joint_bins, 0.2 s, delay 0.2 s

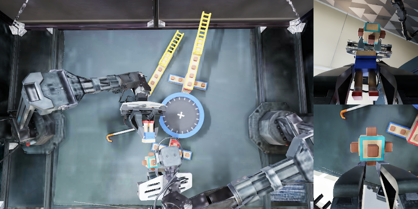R joints 24 13 -11 -24 73 116, -129 10 206, 24 38 -89, 10 -93 -37, 12. L joints 24 40 9 -99 114 -73, -21 23 212, -89 -19 41, 0 -91 -42, 30. Camera 0 -7 853, 11 1 -99, 0 -100 -1

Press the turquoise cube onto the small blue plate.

126 128 127 127 127 132 0 128 128 128 128 128 128 0
